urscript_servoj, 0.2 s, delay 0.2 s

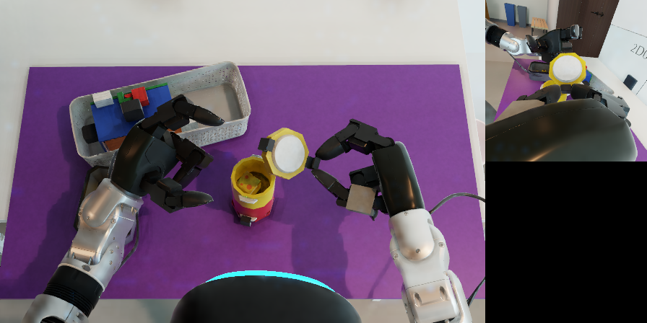R joints -3 -24 11 -35 6 45 1, 289 -53 166, 17 97 -17, 97 -14 18, 12, tips -30 75 133, -27 94 125, -56 41 57. L joints -10 32 -24 11 -51 -26 -25, 269 76 211, -23 -87 43, 94 -9 32, 76, tips 11 39 133, 9 128 137, 44 42 57. Camera 13 6 855, 37 4 -93, 8 -100 -1
servoj([-0.0587, -0.4154, 0.1888, -0.6142, 0.0963, 0.7874, 0.0101]) # right
rq_move(223) # right
set_thumb([-0.030, 0.075, 0.133]) # right
set_index([-0.027, 0.094, 0.125]) # right
set_middle([-0.056, 0.041, 0.057]) # right
servoj([-0.1722, 0.5537, -0.4249, 0.2000, -0.8978, -0.4623, -0.4338]) # left
rq_move(52) # left
set_thumb([0.011, 0.039, 0.133]) # left
set_index([0.009, 0.128, 0.137]) # left
set_middle([0.044, 0.042, 0.057]) # left

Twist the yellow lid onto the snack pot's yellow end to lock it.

servoj([-0.0942, -0.3560, 0.2750, -0.5649, 0.1236, 0.4887, 0.1012]) # right
rq_move(255) # right
rq_move(36) # left
set_thumb([0.010, 0.040, 0.133]) # left
set_index([0.009, 0.127, 0.137]) # left
